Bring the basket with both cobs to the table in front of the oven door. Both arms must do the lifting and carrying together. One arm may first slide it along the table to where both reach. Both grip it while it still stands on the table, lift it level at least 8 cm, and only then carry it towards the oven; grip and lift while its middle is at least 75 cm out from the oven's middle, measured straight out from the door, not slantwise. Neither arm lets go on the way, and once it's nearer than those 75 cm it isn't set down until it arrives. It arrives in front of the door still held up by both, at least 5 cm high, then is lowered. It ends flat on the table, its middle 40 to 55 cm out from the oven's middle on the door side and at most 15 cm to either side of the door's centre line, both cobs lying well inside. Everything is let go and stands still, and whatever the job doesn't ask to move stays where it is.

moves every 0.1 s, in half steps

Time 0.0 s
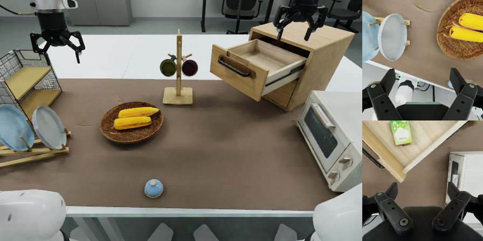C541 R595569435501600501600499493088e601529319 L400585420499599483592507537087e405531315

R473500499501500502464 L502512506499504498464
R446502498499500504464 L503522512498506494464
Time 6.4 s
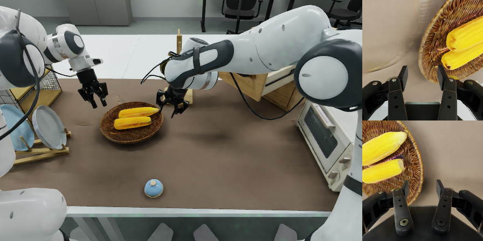C541 R483647430463593501592536486052e576543342 L408647445528590466593466486051e399550354

hold
hold
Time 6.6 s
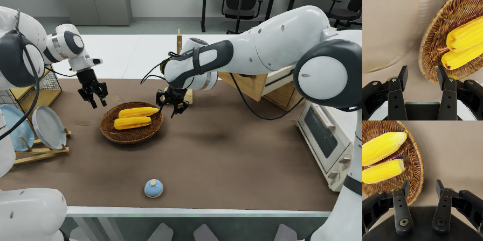C541 R483647430463593501592536486052e575543342 L408647445528590466593466486051e399550354

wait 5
R492522500 L506518490
R484544500 L514540482
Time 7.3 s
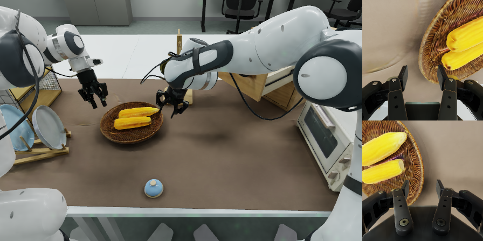C541 R483648430463593501592537486052e575544342 L408648444528590466593466486051e399550354

R475562501 L518556476
R469574502 L523564471
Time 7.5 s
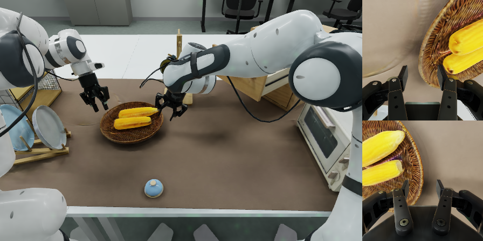C541 R481652430463593501592536486052e574545344 L409653443528590466593466486051e399549354

R471568502 L521558471
R474558505 L518550474
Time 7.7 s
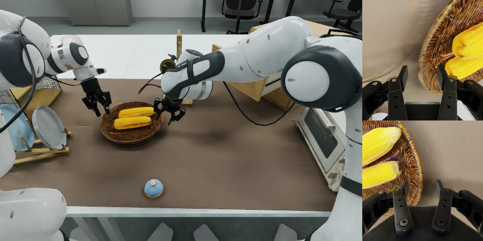C541 R480658429463593501592536486052e572548346 L411658441529590466593465487051e399549354

R479542506 L515538479
R481532505 L512530484
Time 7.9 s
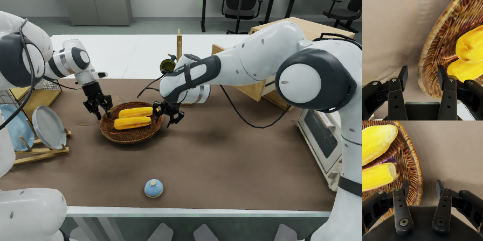C541 R478661430463593501592536486052e570550348 L412661439529589466593465487051e399549354

R487518506502498499460 L510516491501500502460
R493508504502498499460 L507506494501500502460
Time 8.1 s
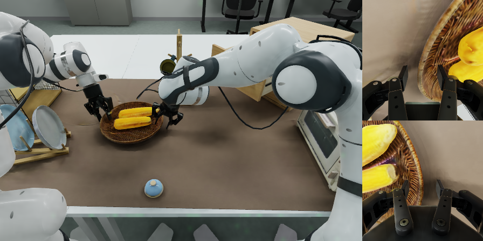C541 R477663430463593501592537486052e570551348 L412663439529589466593465487051e399549354

R497502503502498499460 L504498499501500502460
R499498502502498499463 L504496499502500501466
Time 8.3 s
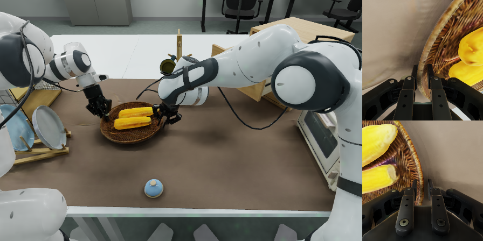C541 R477663430463593501592537486017e570551349 L412663438529590466593465487016e400549354

R498498501502498499478 L502496499502500501482
R500500500502498499488 L502498499501500502485
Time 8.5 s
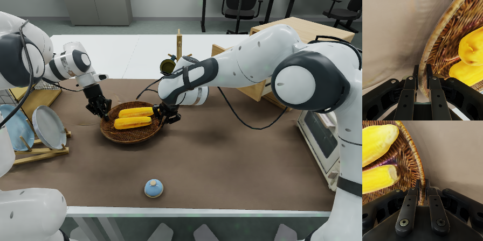C541 R477663430463593501592537486012e570551349 L412663438529590466593465487015e400549353

R500500500502498499488 L502500499501500502485
R500500500502498499488 L502500499501500502485
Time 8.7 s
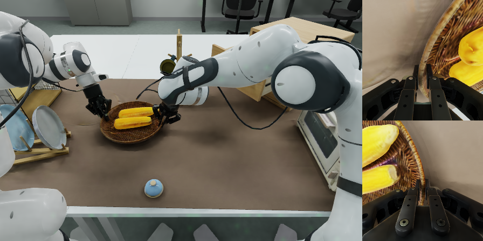C541 R477663430463593501592537486012e570551349 L412662438529590467593465487015e400549353

hold
hold
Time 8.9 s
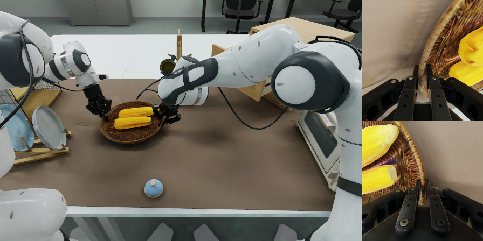C541 R477663430463593501592537486012e570551349 L412662438528590467593466487015e400549353

hold
hold
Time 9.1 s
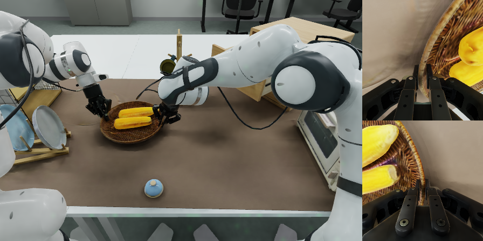C541 R477663430463593501592537486012e570551349 L412662438528590467593466486015e400549353

R500486500 L502486501
R500472500 L502472501
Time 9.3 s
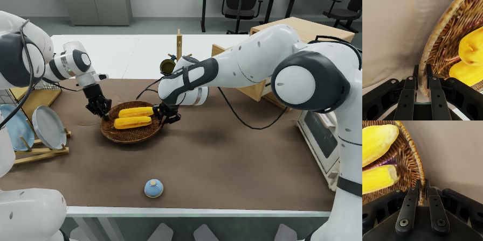C541 R477663430463593501592537486012e570551349 L412662439528590467593466486015e400548353

R500444500 L502446499
R501420498 L504422499
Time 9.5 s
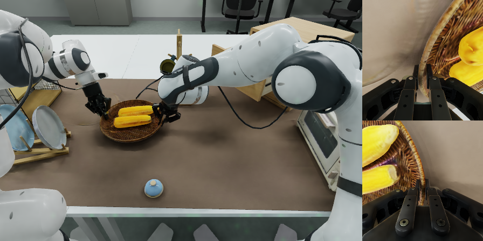C541 R476661431463593503592537487012e570550348 L412660439528591468593466486015e400548352

R502396493 L505400495
R506380490 L507386494494502500490
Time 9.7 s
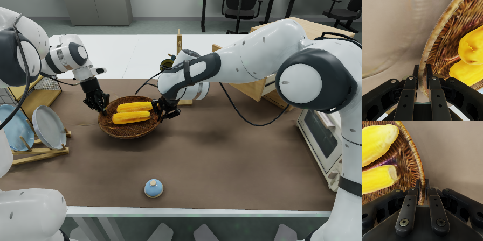C541 R476655432462593503592538488012e571548346 L412653439528591469593466485014e401546349

R505378488495502497490 L509386493494500500490
R506382486495502497490 L509392493492500500490
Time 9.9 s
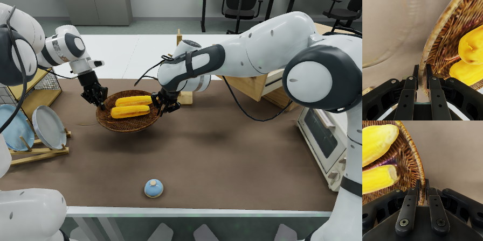C541 R476648432462593503592538488012e572546344 L412647439528591469593466485014e401544347

R505398486493502498490 L509406493492500500490
R505410486493502498490 L507418496492500500490
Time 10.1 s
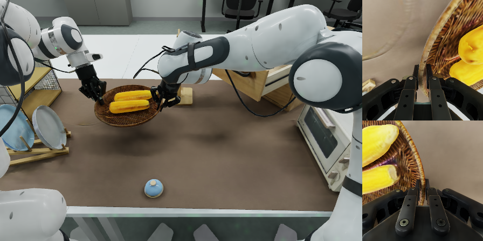C541 R477639431462593503592538488012e574544342 L412638439528591469593466485014e401543345

R503440489493502498490 L505446496492500500490
R501462489495502497490 L506470498492500500490
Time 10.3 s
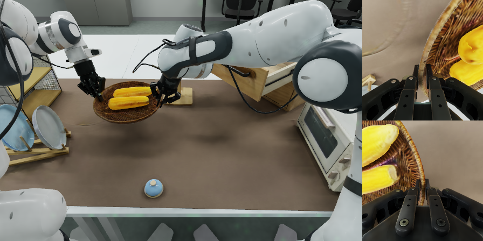C541 R477635431463593503592538488012e574543341 L412634439528591469593466485014e401542344

R501480489495502497490 L506486498492500500490
R501486489495502497490 L505494496492498500490
